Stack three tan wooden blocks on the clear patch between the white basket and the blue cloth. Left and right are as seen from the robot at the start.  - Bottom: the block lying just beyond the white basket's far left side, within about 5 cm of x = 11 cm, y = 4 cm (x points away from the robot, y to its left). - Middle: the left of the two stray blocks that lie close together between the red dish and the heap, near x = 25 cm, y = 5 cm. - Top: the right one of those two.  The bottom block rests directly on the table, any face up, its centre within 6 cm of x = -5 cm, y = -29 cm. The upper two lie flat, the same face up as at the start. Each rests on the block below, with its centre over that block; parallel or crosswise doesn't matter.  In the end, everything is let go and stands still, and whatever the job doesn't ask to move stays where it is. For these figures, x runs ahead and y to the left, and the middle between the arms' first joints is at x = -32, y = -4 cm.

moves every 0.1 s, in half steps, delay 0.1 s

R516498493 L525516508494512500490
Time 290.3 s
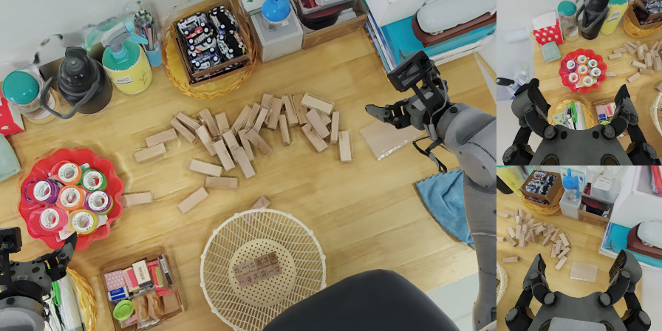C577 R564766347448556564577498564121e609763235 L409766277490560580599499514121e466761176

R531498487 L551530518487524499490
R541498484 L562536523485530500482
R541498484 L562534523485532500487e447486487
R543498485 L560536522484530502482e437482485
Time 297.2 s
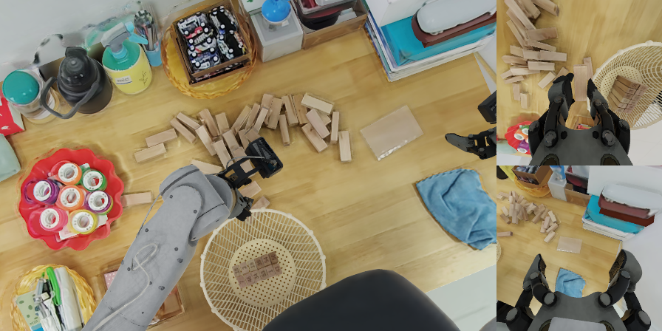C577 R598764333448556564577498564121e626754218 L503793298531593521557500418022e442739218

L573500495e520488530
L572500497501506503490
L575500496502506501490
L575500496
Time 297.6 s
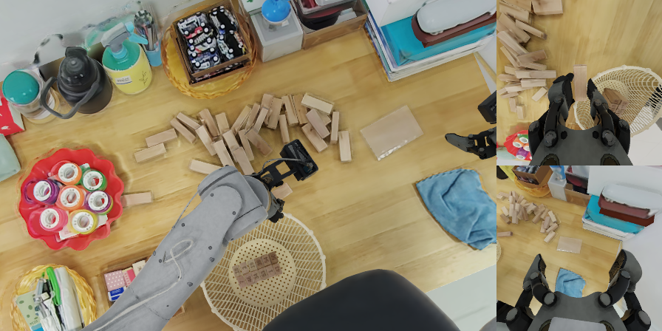C577 R598764333448556564577498564121e626754218 L516793297531593521556500417022e447738223

L573502495500504500490
L575502496e537488532
L573502495500504500490e536484534
L572500497
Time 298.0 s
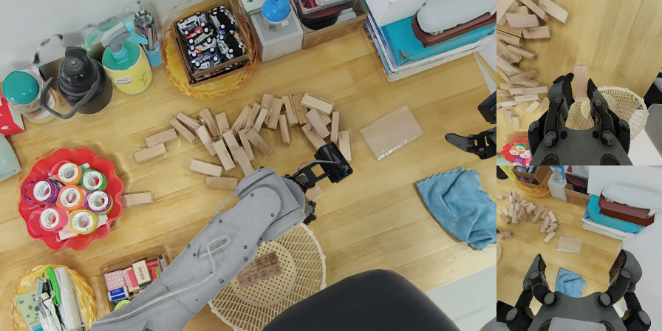C577 R598764333448556564577498564121e626754218 L533793296532593520554500416022e457738228

L572500497499504502490
L572508497
L570514498500504500490
L564532496
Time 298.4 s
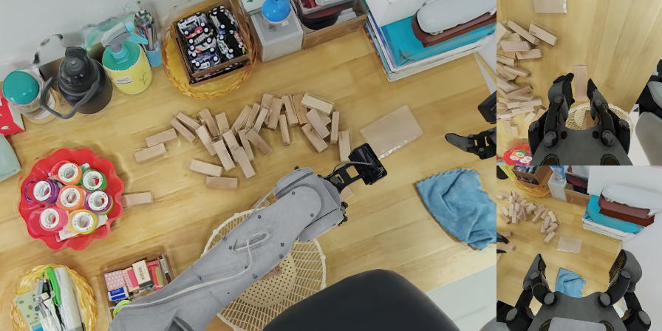C577 R598764333448556564577498564121e626754218 L546794296532593519552500415022e466737232

L558544495500504500490e547494512
L542560493e539498505
L525560497
L512544498
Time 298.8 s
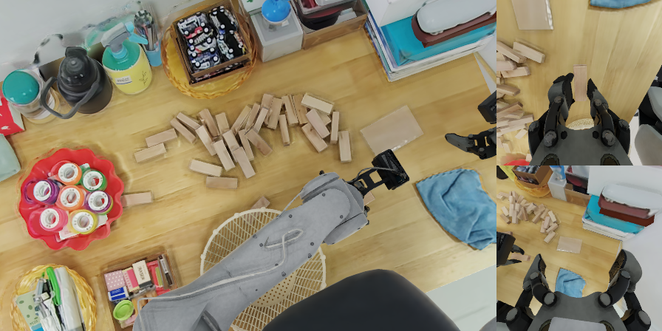C577 R598764333448556564577498564121e626754218 L556805295532593519551500414022e475737234

L508536497
L504536500
L503536497
L503522499
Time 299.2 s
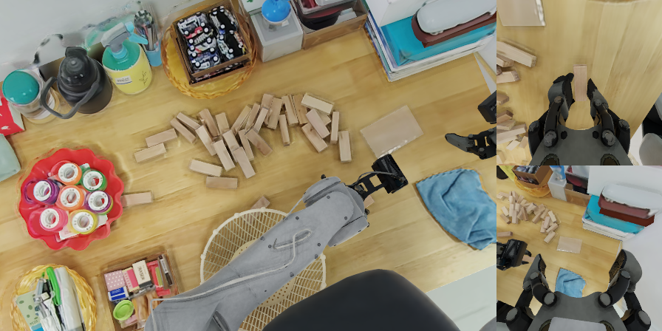C577 R598764333448556564577498564121e626754218 L557811295532593519551500414022e478738233

L503518499
L503518499
L501518498
L503516499
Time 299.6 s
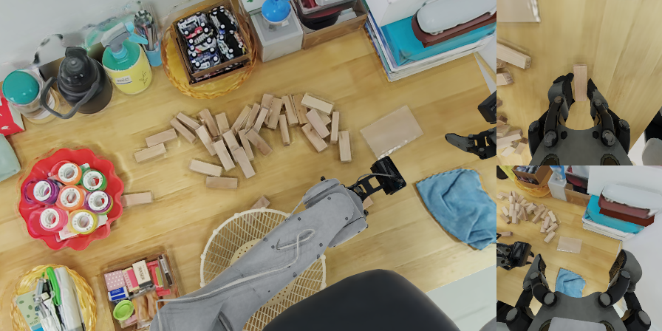C577 R598764333448556564577498564121e626754218 L558815295532593519551500414022e479738233

L503512499
L503512499
L501514498
L501512498
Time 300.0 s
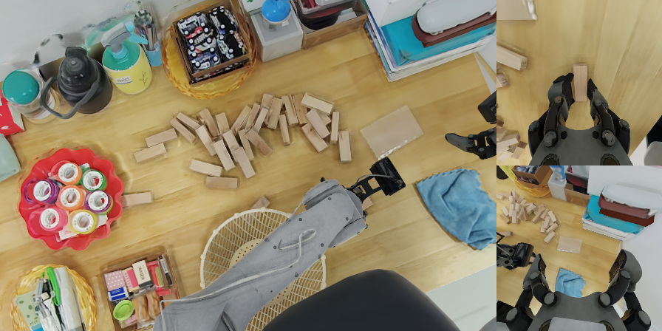C577 R598764333448556564577498564121e626754218 L558817295532593519551500414022e480739232

L501506498
hold
hold
hold
L503500499502502501521
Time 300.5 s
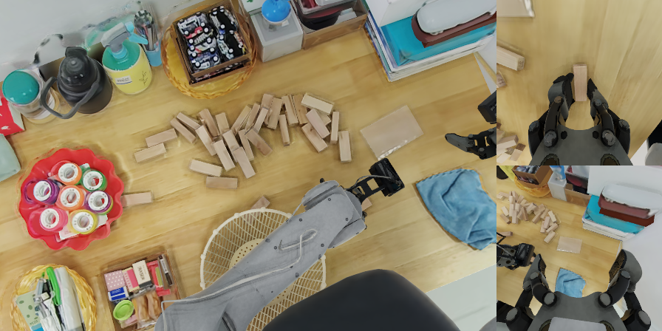C577 R598764333448556564577498564121e626754218 L558818295532593519551500414022e481739232

L503500499502502501521
L502500501500502500516
hold
hold
